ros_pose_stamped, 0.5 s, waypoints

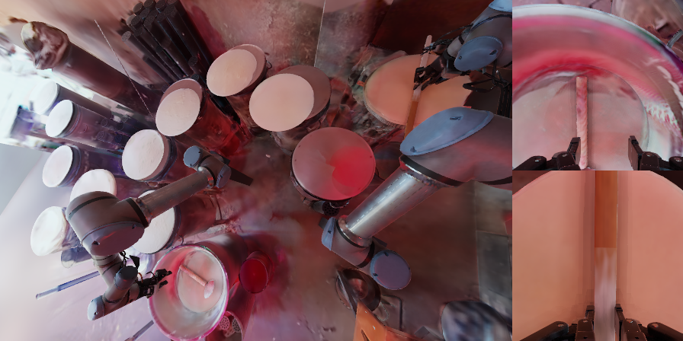R 800 -352 852, 1 -1 -100, -18 98 -1, 23. L -709 339 788, 1 -18 -98, 99 10 0, 53. Camera 46 -82 1595, 6 30 -95, 48 -84 -24
right_pose: {position: {x: 0.8001, y: -0.3515, z: 0.8519}, orientation: {x: -0.089, y: 0.996, z: -0.003, w: 0.005}}
right_gripper: {position: 0.0231}
left_pose: {position: {x: -0.7088, y: 0.3385, z: 0.7879}, orientation: {x: 0.667, y: 0.739, z: -0.062, w: 0.066}}
left_gripper: {position: 0.0529}

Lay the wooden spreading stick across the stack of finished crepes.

right_pose: {position: {x: 0.7992, y: -0.3506, z: 0.8401}, orientation: {x: -0.090, y: 0.996, z: -0.003, w: 0.005}}
right_gripper: {position: 0.0002}
left_pose: {position: {x: -0.7088, y: 0.3384, z: 0.7879}, orientation: {x: 0.667, y: 0.739, z: -0.062, w: 0.066}}
left_gripper: {position: 0.0525}
